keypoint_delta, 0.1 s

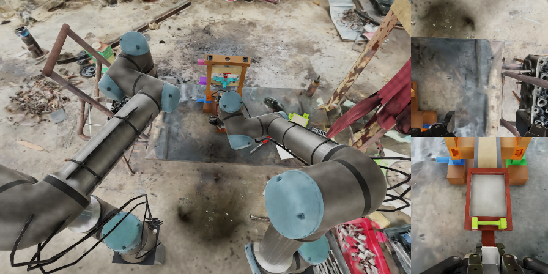R 103 879 630, 1 94 34, 100 0 -6, 21. L -187 711 635, 1 98 20, -100 1 3, 82. Camera 1015, 2 84 54, 100 -2 0

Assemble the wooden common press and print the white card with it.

R500500507521500499480500501 L500500500495500500504500500
